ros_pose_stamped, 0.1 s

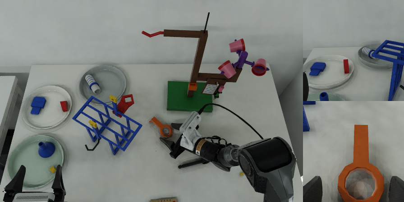R 364 -59 25, 56 71 -44, 79 -62 0, 61. L 185 298 199, 100 1 -8, 1 -100 -2, 89. Camera -12 5 912, 50 0 -87, 0 -100 0
right_pose: {position: {x: 0.3637, y: -0.0593, z: 0.0246}, orientation: {x: -0.762, y: -0.371, z: -0.478, w: 0.230}}
right_gripper: {position: 0.0607}
left_pose: {position: {x: 0.1846, y: 0.2979, z: 0.1992}, orientation: {x: -0.735, y: 0.002, z: -0.678, w: 0.010}}
left_gripper: {position: 0.0886}

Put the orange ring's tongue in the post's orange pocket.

right_pose: {position: {x: 0.3726, y: -0.0523, z: 0.0206}, orientation: {x: -0.762, y: -0.374, z: -0.478, w: 0.225}}
right_gripper: {position: 0.0620}
left_pose: {position: {x: 0.1846, y: 0.2979, z: 0.1994}, orientation: {x: -0.735, y: 0.001, z: -0.678, w: 0.009}}
